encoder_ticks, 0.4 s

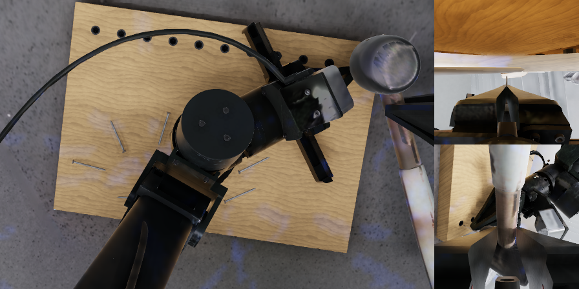R joints -7 124 71 -37 -64 -14, 375 -139 115, 9 89 -45, -16 46 88, 20. L joints -31 142 65 53 31 15, 410 -101 49, 39 -84 -37, 91 42 0, 1. Camera 428 4 708, -14 5 -99, -2 -100 -5
1974,3457,2860,1629,1324,1894,20,1694,3661,2782,2650,2403,2216,1

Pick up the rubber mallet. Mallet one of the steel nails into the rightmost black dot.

1987,3460,2854,1670,1345,1922,0,1693,3673,2784,2653,2398,2215,0
